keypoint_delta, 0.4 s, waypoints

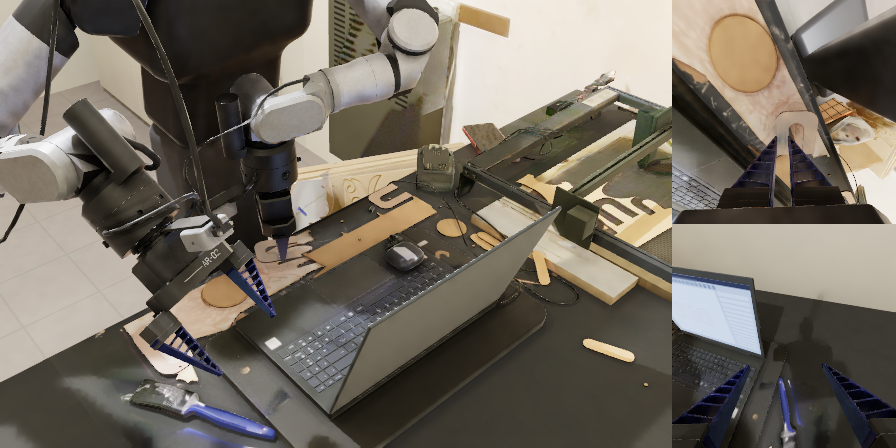R -107 603 580, 70 60 -39, -50 2 -86, 103. L -95 774 948, 0 100 1, -23 -1 97, 18. Camera 809, 0 60 80, 100 0 0

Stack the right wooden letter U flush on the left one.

L568451553502500481498500516
